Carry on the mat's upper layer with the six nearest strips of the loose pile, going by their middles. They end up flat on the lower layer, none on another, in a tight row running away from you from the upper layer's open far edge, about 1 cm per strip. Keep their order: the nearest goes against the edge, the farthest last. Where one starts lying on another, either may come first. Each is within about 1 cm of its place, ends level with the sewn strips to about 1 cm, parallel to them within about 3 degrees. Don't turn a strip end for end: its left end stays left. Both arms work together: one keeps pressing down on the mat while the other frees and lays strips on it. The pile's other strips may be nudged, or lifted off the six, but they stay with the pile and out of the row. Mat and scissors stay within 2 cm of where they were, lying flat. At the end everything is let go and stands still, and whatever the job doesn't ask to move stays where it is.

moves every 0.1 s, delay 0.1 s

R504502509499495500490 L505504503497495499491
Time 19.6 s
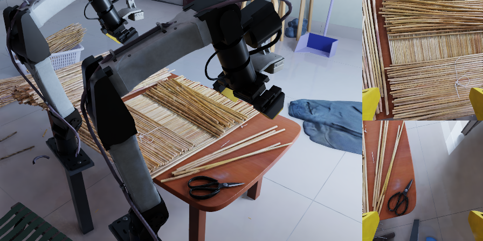C532 R540588406538587530561500421094 L457593514536590523555500416094

R508504518498490500490 L510508505494490499491
R512507530497483500485 L516513508491484498486
R515505538498477498490 L521515510489480497490
R515501544499474497486 L522516511488476496486
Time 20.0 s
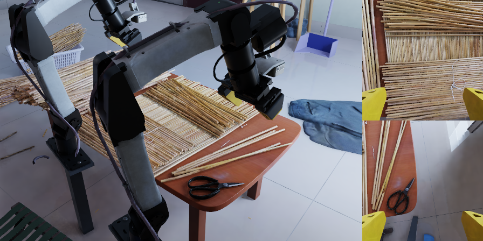C532 R543592411532590529568500426077 L461596515534592520562494422078

R513500546500473496490 L522517510488474496491
R508496534502480496495 L516510507492481497500
R506498534502480496489 L515510505493481498490
R506498538502478496490 L517511507493479498490
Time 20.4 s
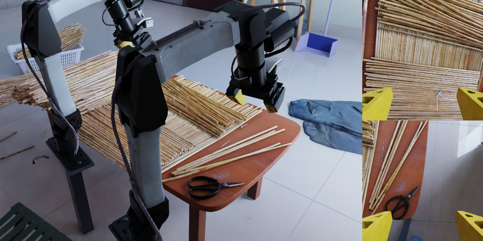C532 R547596422524591532582499443063 L467602519532593516576484438065

R506497534503481496495 L515509506494483498495
R505503536502480497490 L516511507494481498490
R504503539502479497490 L518511507494479498491
R503500535503481496495 L516509505495483498500
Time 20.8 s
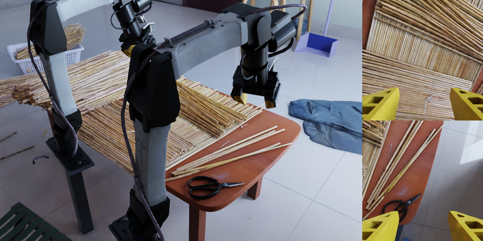C532 R549599432518592535591498458049 L471607521530595513586480453051

R502504537503480497489 L516512506494481499490
R501504540503479497489 L518512506495480498490
R500502536504481497495 L517509505496483498495
R498507538504480498490 L517511505495481499491
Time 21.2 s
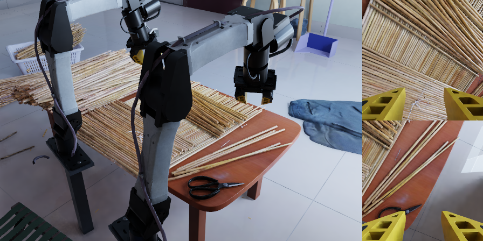C532 R550603442512592537597497475036 L476612522527596511593477470039

R498507540504479497490 L518513505495479499491
R498505537504481497495 L517511505497482499495
R495508538504480498490 L518512505497481499490
R495509540504479498490 L518513504496479499490
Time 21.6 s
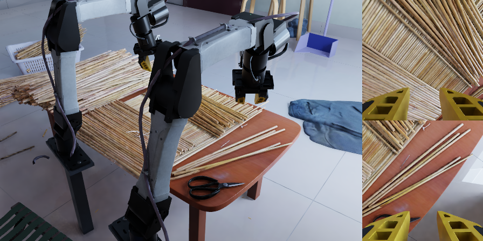C532 R550609452505593537600498492025 L480618524525596509596476488028

R495506537505481497495 L516513504497482499495
R492511538505480498495 L517514503497481500500
R490512539505479498495 L517515503497479500500
R491510537505481498500 L516515502497481500500
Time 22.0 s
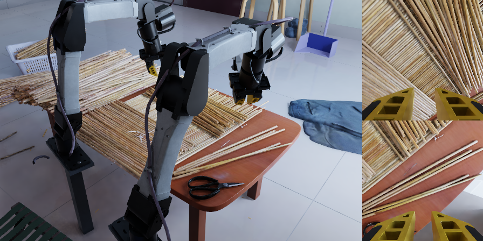C532 R548615462499592538600497509015 L484623525522597508597477506020

R489513538505480499500 L516517503497480500500
R488514539505480499500 L516518502497479500500
R489512537505481499500 L515518501497481501500
R485516536505480499500 L515521500497481502500
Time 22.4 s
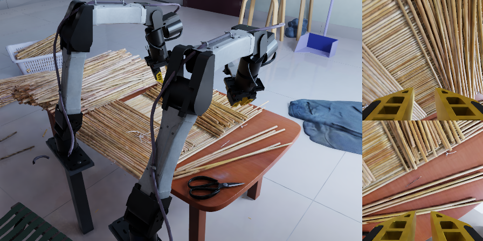C532 R545622472492592537596498527013 L488630525520598507594479525020

R484518536506480499500 L515522500498480501500
R485517535506481499500 L515521501499481501500
R483520534506481500500 L513527499498480502500
R483521533506482500500 L511533498498480502500
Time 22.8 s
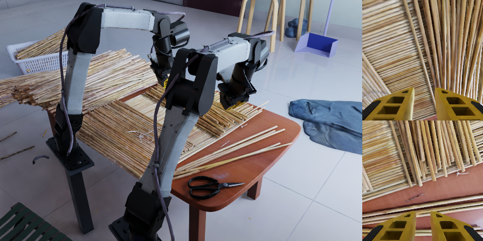C532 R541630481486592536590497543013 L493636526518598507589480542020

R483520530506483500500 L510535497498481503500
R487513524505487500500 L505526496498486503500
R491510519505490500500 L504522498499490502500
R494509516505492500500 L503520499501493501500
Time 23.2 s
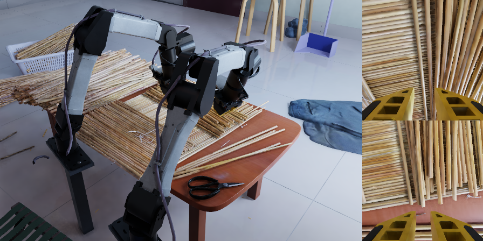C532 R536638488481592534584497554013 L495646525515599507581483556020

R494509514505493501500 L502521499501494501500
R492512512504494502500 L500520498500496502500
R491513510502494502500 L500517498500496502500
R491515506501495503500 L500514499
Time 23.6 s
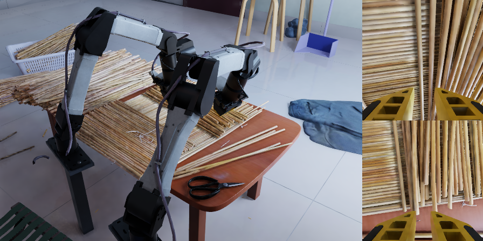C532 R537640490481591537582494557013 L496651525516598508578483560020

R491515505501496503500 L500513499501498501500
R492514505501496503500 L500514498
R492513504501496503500 L500514498
R493511505502497503500 L500511498
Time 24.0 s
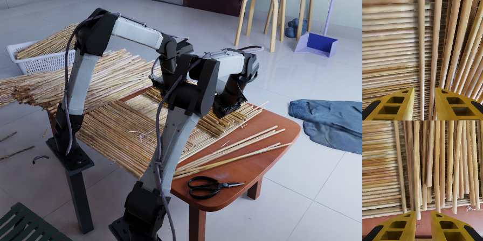C532 R536643491480591536581495558013 L495654525516598508577482561020

R493509505501497503500 L501508499
R493506504501497503500 L501506499
R493504505502497502500 L501506499
R493504505502497502500 L501505499
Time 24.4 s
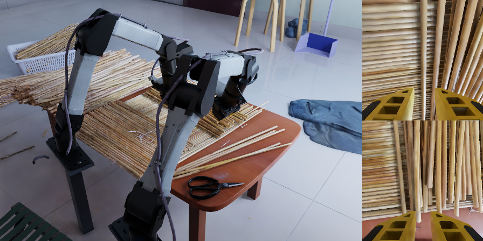C532 R536645491480591536581495559013 L495655525516598508577482561020

R493504505501497502500 L501505499
R493502505502497502500 L501505499
R494502505502497502500 L501505499
R494502505502497502500 L501505499
R494502505502497502500 L501504500
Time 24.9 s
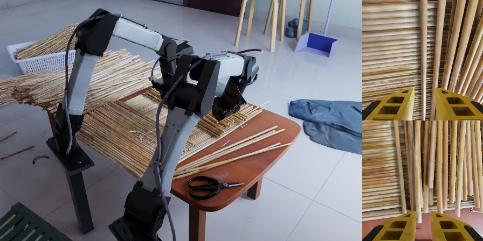C532 R536645490480591536581495559013 L495655525516598508577483561020

R494502505502497502500 L500503500
R494502505502497502500
R494502505501497502500
R496503504
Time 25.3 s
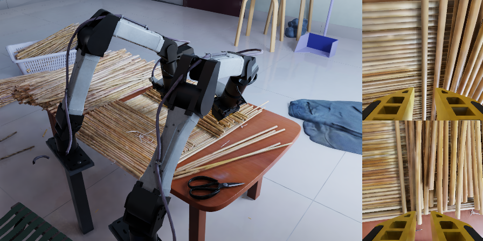C532 R535645491478591537580495560013 L495656525515599509577483561020

R498502503
R500498502
R501495502
R501495502
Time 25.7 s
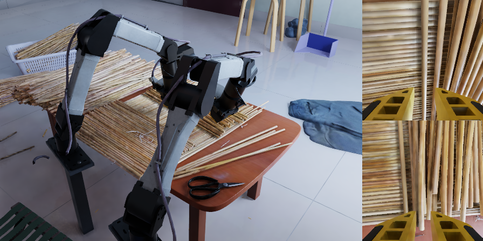C532 R534647491477590536579497561013 L495656525515599509577483561020

R501495502
R501495502
R501495502
R501495502
R501496502
R501498502
R501498501
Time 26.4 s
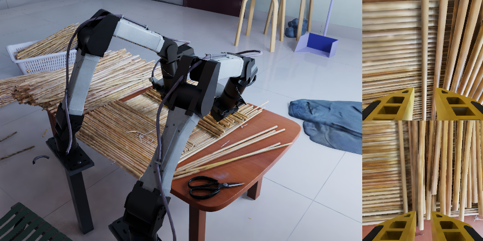C532 R534646492477590536579496561013 L495656525515599509577483561020

R501498501
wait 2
R504503496 L499504500501500499500
R506507492500500501500 L499508499
R507510489 L497509498
R506510489499501502500 L499504499
R507511490 L500504500501500499500
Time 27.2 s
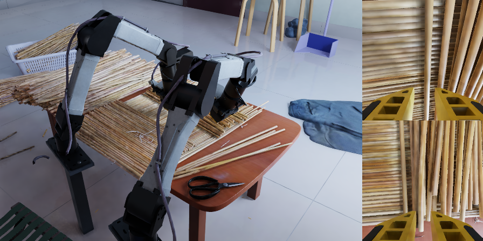C532 R534647491476590536578496562013 L495659524515598509577482561020

R506510492 L500505500
R504513492 L499507499501500499500
R503513491 L499506500
R504513492 L499506500501500499500
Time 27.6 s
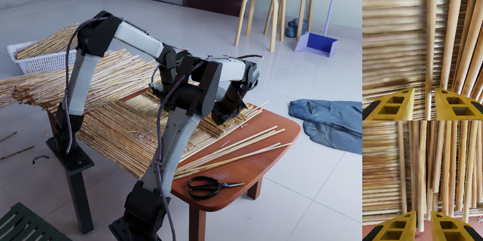C532 R535649491475590536578496562013 L495662524516598511577481561020

R504512492 L499506500
R504509493 L498506500
R504508493 L497506498
R504506493 L497506498
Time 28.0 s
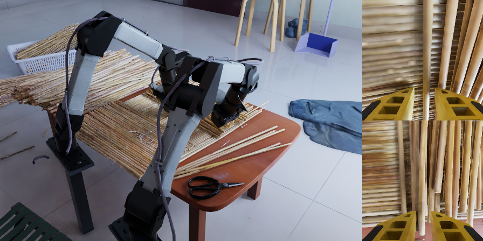C532 R535651490475590536578496562013 L496662525518598512576478561020

R504506493 L496506498
R504506493 L496506498
R504506493 L497506498
R504506493 L496506498
R504504494 L497506498
R502501497 L496506498
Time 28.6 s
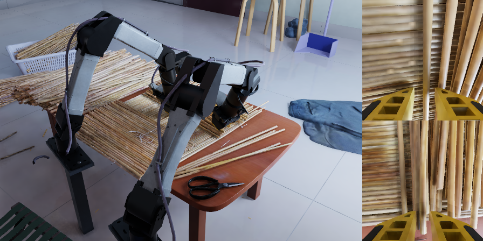C532 R536653489475590536579498561013 L496662525518598512576478561020

L496506498
L497506498
R500498500 L497506498
R500498501 L496506498
R500498501 L496506498
R500498501 L497506498
R500498501 L497506498
R500498501 L497506498
R500498500 L496506498
R500498500 L497506498
R500500500 L498503499500500500500
R501503500 L499501500
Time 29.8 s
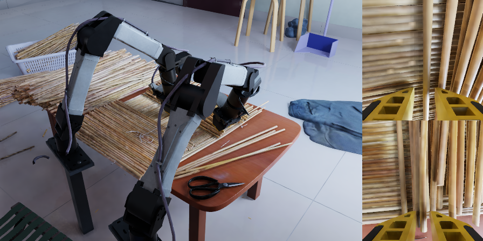C532 R536653488475590536579498561013 L496662525518598512576478561020

R501504499500499499500
R501505499 L498501500
R500505498 L498501500
R500504498 L498501500
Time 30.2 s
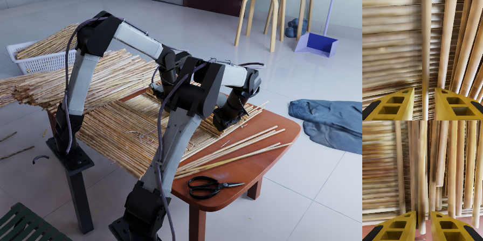C532 R536654489475590536579497561013 L496662525519597512576478561020

R500504498499500500495 L498501500
R500503499500500500495 L498501500
R500503498500501500495
R500503498499501500495 L498501500
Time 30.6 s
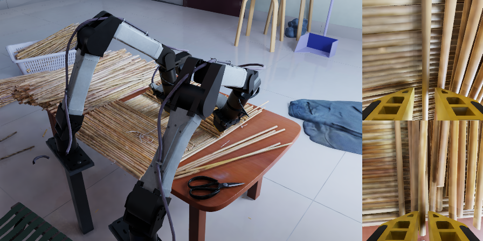C532 R536655489475590537579497562007 L496662525519597512576478561020

R502491500500500499495
R504481503501500499495
R504480504501500498495
R508478508503501496508
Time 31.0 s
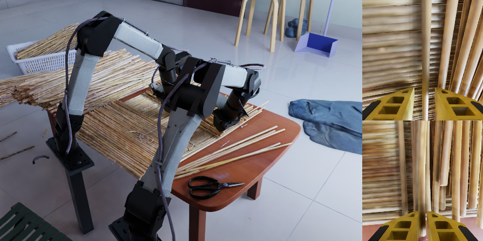C532 R536654488475590536579498562006 L496662525519597512576478561020

R509479508503501496500
R510487508503500495500
R511494508504500494500
R510500506503500494500
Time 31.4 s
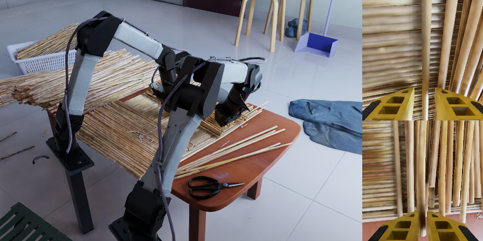C532 R537650490477589539578494562006 L496662525519597512576478561020

R509503504502500494500
R507506501501500495500
R507506501501500495500
R505506499500500496500
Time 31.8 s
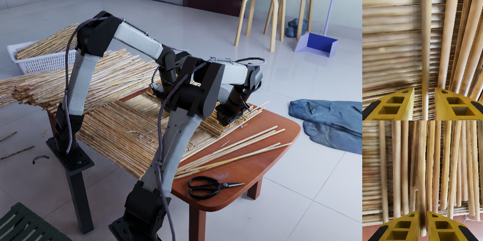C532 R540651493480588543578487562006 L496662525519597512576478561020

R504507498499500497500
R503505498
R503504498
R503503498
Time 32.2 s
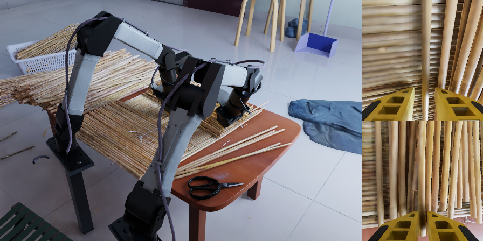C532 R540652493481588544577486562006 L496662525519597512576478561020

R503503497
R503503497
R503503497
R503503497
R503504497
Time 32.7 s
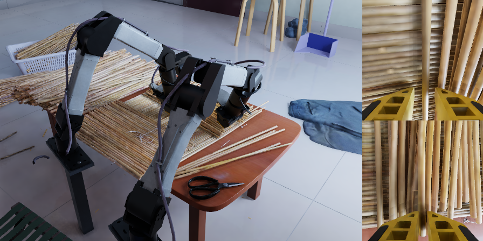C532 R540652493481588544577485562006 L496662525519597512576478561020

R503503497
R502503498
R502502498
R502502498
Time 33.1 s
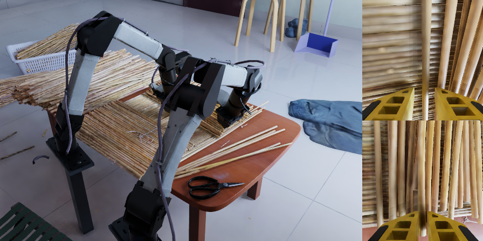C532 R540653493482588543577485562006 L496662525519597512576478561020

R502502498
R502502498
R502502498
R502502499
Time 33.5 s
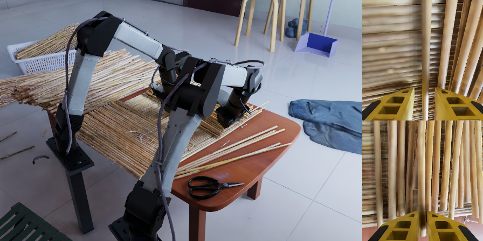C532 R540653493482589543577485562006 L496662525519597512576478561020

hold
hold
hold
R501501499500501499514 L499500500500500500492
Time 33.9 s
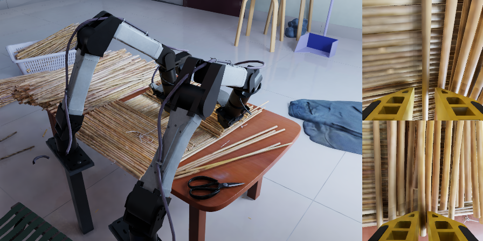C532 R540653493483589543577485562006 L496662525519597512576478561020

R501501499500501499506 L499500500500500500492
hold
hold
R498484501500500499500
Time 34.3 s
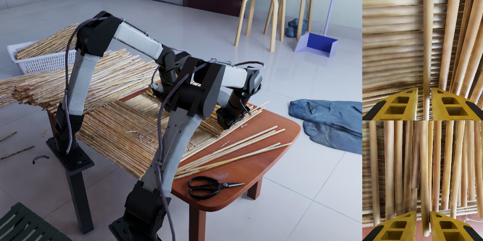C532 R541654493484589543577484562013 L496662525518598512576478561013

R497469504501500498500
R485465501499500495500
R475462501499500491500
R464461497497500490500
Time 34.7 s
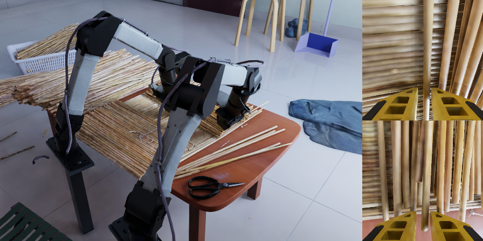C532 R540652490485591538577487562013 L496662525518598512576478561013

R456463495498500488487
R458468493499501486487
R464473492500502486500
R467478489501504485500
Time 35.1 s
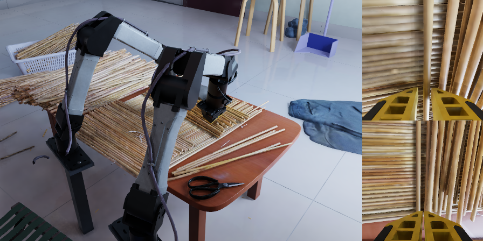C532 R525645488495594533573481566000 L496662525518598512576478561013

R467483484501504485500
R466486481500505485500
R469493479501505485500
R472499479503505485500
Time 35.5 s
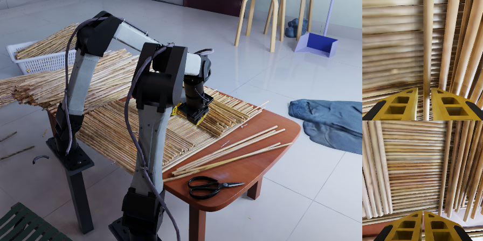C532 R513643482510595531569471566000 L496662525518598512576478561013

R475503476502506486500
R479509478502506487500
R484511483503506489500
R490508488503505492500
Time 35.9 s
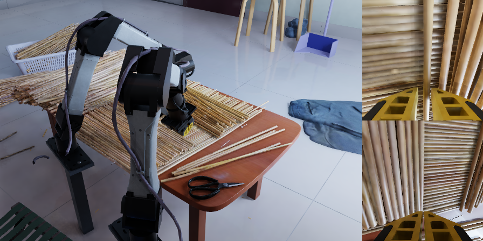C532 R503649474523592530565462565000 L496662525518598512576478561013

R494506492503504494500
R495504497504503495500
R494503499504503497500
R494502500504502498500
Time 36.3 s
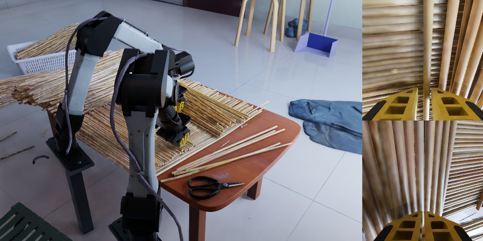C532 R501655469530591529565458564000 L496662525518598512576478561013

R496501502504502499500
R495504500
R494506498
R493508497
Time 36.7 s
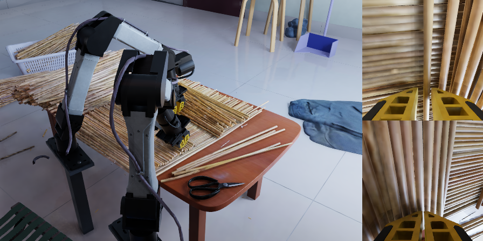C532 R502656470533589531565454561000 L496662525518598512576478561013

R492511496
R491513495
R491513494497499502500
R490513494497499503500
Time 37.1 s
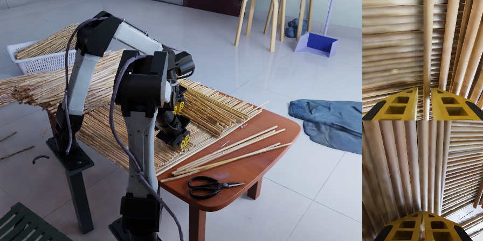C532 R502656470535587533564451559000 L496662525518598512576478561013

R490513494496499503500
R490513494496499503500
R490512494496499503500
R490512494496499503500
R490513494496499503500
R490513494496499503500
R490512494496499503500
R490513494496499503500
R490513494496499503500
R490513494496499503500
R490512494496499503500
R490513494496499503500 L500500500500500500495
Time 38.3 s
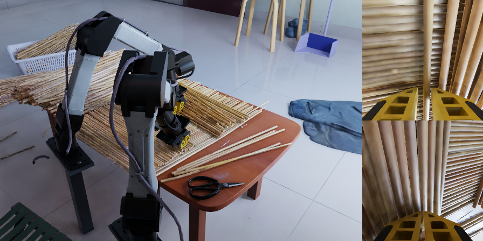C532 R502656470536587534564451559000 L496662525518598512576478561013

R491512494496499504500 L499501500500500500495
R491512494496498504500 L500501500500500500495
R491512494496498504500 L500501499500500500495
R491512494496498504500
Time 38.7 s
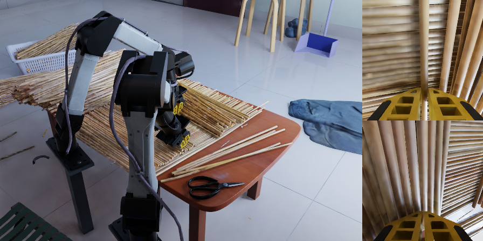C532 R502656470536587534564451559000 L496662525518598512576478561006

R491512494496498504500 L499502500
R491512494496498504500 L501491501499500501500
R491512495497498504500 L504480503499500501507
R491511496497498503500 L496470498495500505500
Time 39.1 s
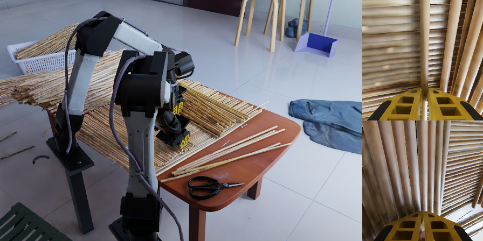C532 R502656470536587534564451559000 L495662524517598511577480561005

R491511495497498503500 L493461497493499507500
R491511495497498503500 L486466493491498508500
R491511495497498504500 L484474492490497507500
R491511495497498504500 L490483496493498503500
